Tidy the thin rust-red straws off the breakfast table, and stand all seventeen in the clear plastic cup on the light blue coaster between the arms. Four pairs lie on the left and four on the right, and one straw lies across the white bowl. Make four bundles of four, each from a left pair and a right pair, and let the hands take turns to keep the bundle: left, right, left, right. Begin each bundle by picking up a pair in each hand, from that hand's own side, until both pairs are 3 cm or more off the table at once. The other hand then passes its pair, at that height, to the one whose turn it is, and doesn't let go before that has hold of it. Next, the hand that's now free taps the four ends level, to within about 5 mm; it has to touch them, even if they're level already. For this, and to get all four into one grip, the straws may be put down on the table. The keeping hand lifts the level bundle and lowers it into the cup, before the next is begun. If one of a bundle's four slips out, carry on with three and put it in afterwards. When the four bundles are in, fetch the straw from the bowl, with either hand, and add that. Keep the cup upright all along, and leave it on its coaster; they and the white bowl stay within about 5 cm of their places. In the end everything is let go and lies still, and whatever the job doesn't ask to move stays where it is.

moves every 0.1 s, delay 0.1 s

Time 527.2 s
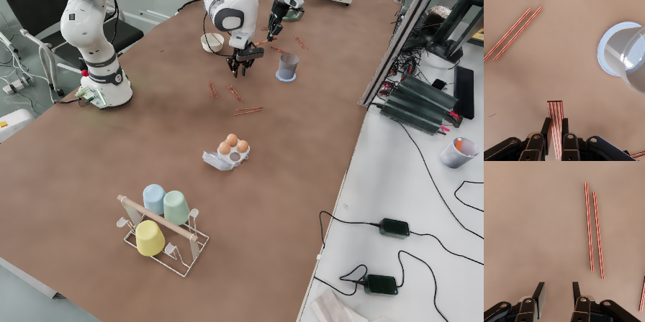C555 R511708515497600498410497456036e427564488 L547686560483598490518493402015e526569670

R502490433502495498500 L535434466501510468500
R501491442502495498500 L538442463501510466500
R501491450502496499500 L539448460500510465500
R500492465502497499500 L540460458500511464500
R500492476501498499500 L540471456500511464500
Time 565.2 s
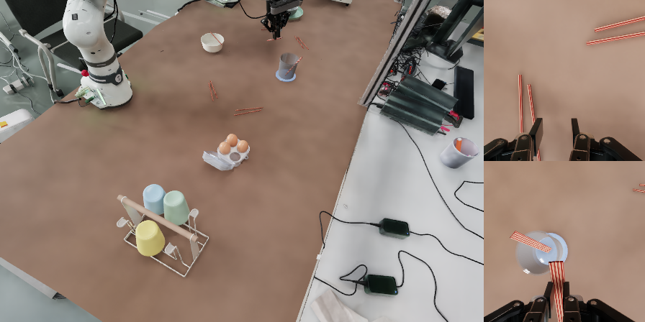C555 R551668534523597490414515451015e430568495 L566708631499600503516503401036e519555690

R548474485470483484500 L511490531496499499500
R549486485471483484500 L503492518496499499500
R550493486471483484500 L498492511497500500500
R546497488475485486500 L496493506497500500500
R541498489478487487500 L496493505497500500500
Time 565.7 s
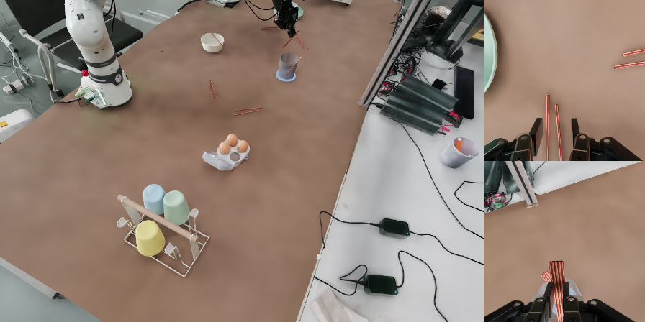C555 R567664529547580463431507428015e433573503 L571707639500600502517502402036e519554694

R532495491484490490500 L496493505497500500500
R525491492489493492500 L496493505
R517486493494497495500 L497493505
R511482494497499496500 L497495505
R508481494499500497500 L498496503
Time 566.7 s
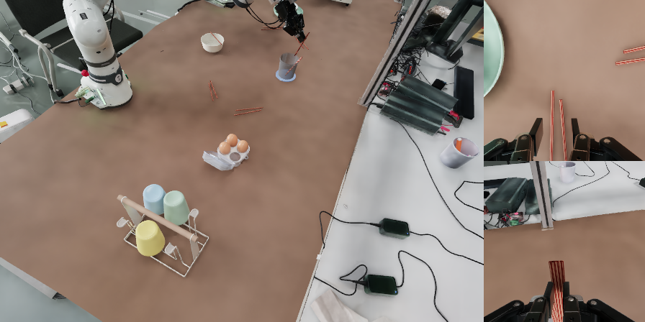C555 R578666527560566456441500419015e437579507 L569705641500600500517500401036e516552697

R498493497 L502502499
R497496498 L502502499
R496499498 L502502498
R496501498 L501502498
R496502498 L501502498
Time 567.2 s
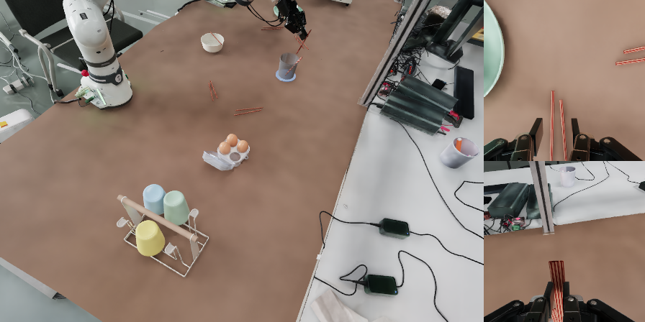C555 R578663527561566456441501419015e436579507 L570705641500600500517500401036e516552697

R496502498 L501502498
R497501498 L501502498
R497500499 L501502498
L501502499
hold
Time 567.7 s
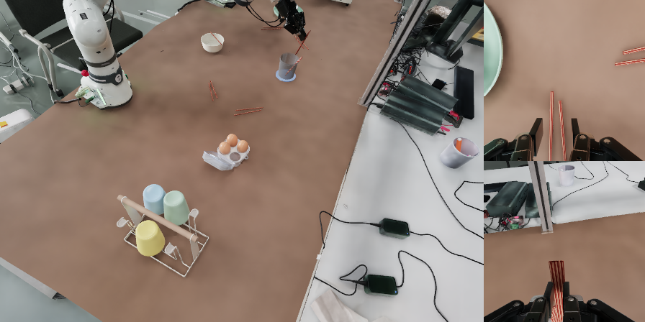C555 R578663527561566456441500419015e436578507 L570705641500600500517500401036e517552697

hold
hold
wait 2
R500505502
R499509502
R497519504
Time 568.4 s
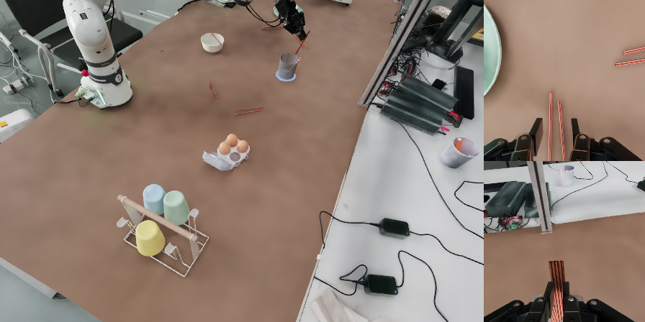C555 R577663526561566455441500419015e436578507 L570706640499600500517500401036e517552696

R496528506
R495538508
R496544510
R497546511
R499545511
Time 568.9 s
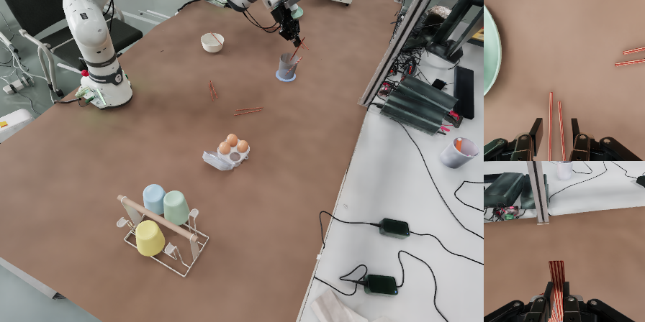C555 R573673527559566454441497419015e437580508 L570706640499600500517500401036e517552696

R500539509502500498500
R502534508502500497500
R503527507502500497500
R504523506502501497500
R504518505502501498500
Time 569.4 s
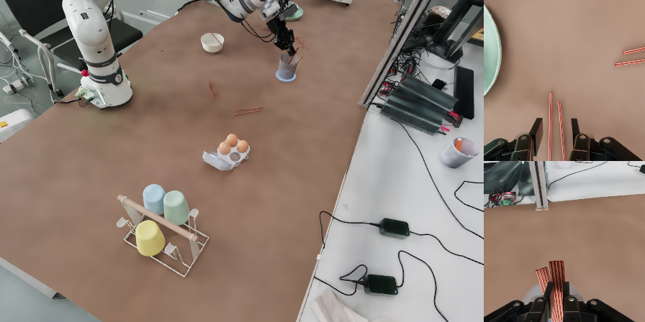C555 R571686529559566454441497419015e439584511 L570706640499600500517500401036e517552696

R505514504502500497500
R507509504502500497500
R508507503502500497500
R507506503502500498500
R507505503502500497500
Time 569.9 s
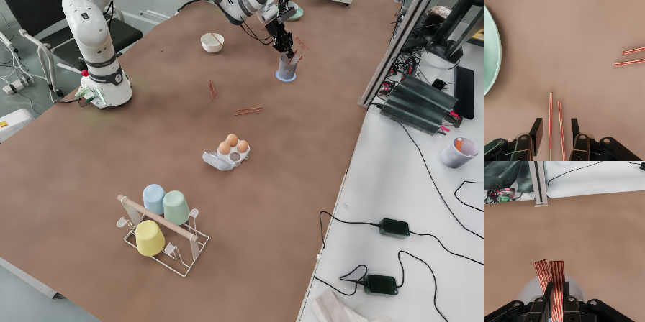C555 R570688530559566454441497419015e439585512 L570706640499600500517500401036e517552696

R507505503502500497500
R507505503502500498500
R506505503
R505504503
R505502503
R504500502
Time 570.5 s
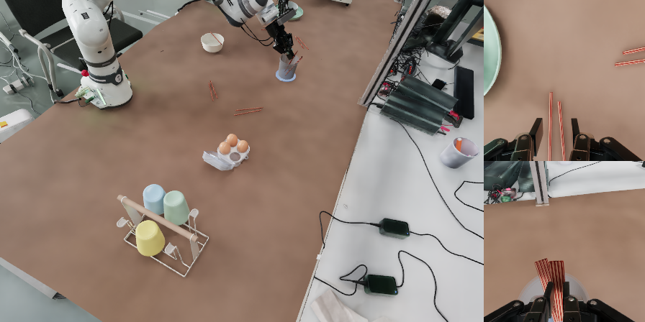C555 R571690530560566455441499419015e440586512 L570706640500600500517500401036e517552696

R503499502
hold
hold
hold
hold
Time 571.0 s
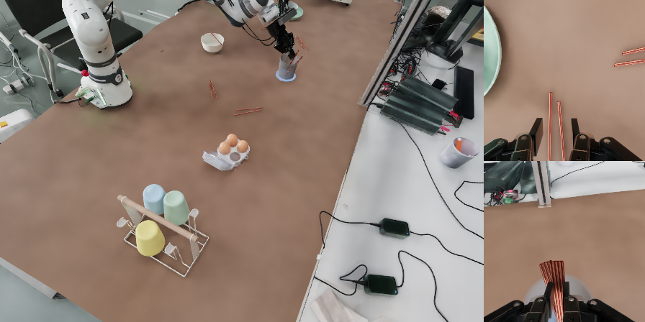C555 R572690531561566455441500419015e440587512 L570705640500600500517500401036e517552696

R499501499
R499501499
R499501499
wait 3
R499500499500501500521
R499500499500500500521
R499499499500500500521
R498498500500500500509
R496493502
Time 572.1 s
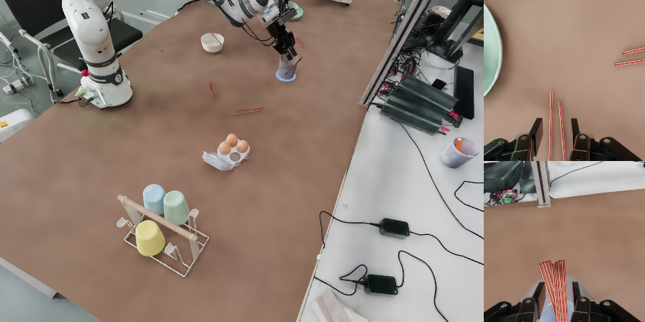C555 R572690531561566455441500419036e440587512 L570705640500600500517500402036e517552696

R493488504
R488479505
R482471506500499501500
R470468500500497504500
R459470494501494508500
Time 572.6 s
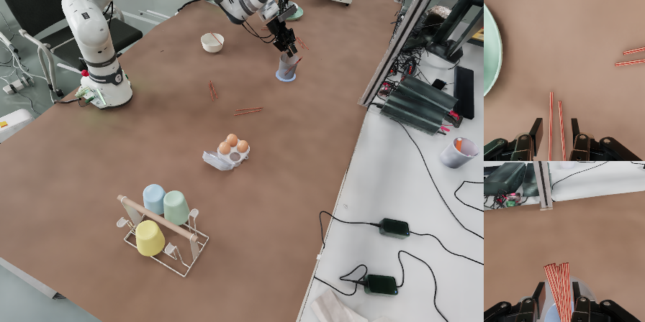C555 R572686533562565456441501419036e438585512 L570705640500600500517500402036e517552696

R444478480501489513500
R434486471503485517500
R427495461504481520500
R422501453505479522500
R421505449505478523500
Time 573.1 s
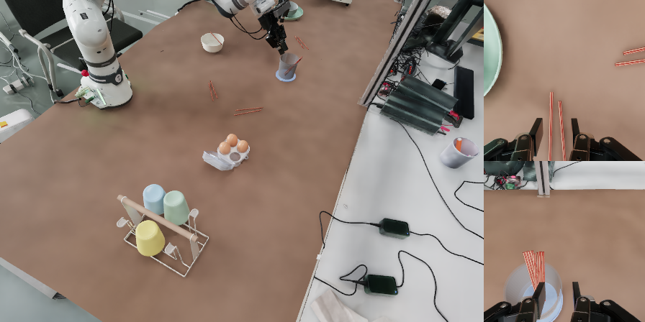C555 R557681525556575464453493412036e430571503 L570705640500600500517500402036e517552696

R422507449506477523500
R426510449505477522500
R431513449505477521500
R438516448505477520500
R444519447505477519500
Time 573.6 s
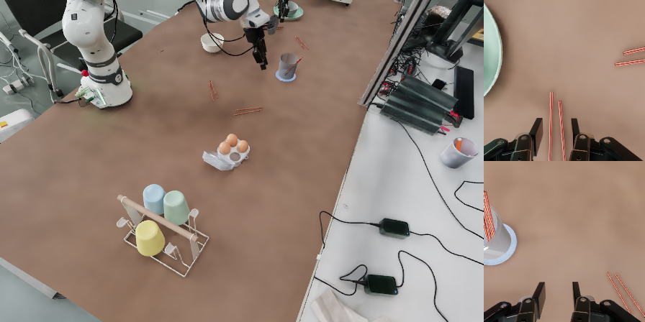C555 R535687503537591482480489403036e421560487 L570705640500600500517500402036e517552696

R451521445505478518500
R456523444504478517500
R461525444504479516500
R464527445503479517500
R471527453503482515500
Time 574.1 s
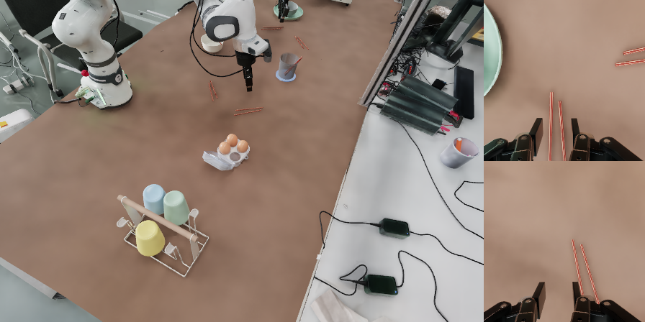C555 R519697479516599495508493401036e419558476 L570705640500600500517500402036e517552696

R478526460503484514500
R487520474503488510500
R494514484503490508500
R499507495502493505500
R501501502502495503500
